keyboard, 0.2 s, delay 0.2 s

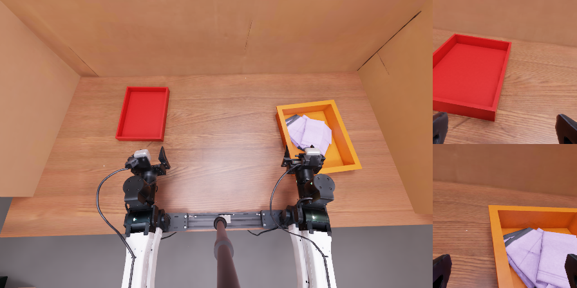R 308 610 195, 9 23 97, 98 -18 -5, 84. L -244 620 187, -10 26 96, 99 -7 13, 79. Camera 796, 0 94 33, 100 0 0

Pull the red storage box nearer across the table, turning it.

R> d17 r8 w10 k7 e3 j3 x11 L> a3 f2 w17 k8 e1 x22
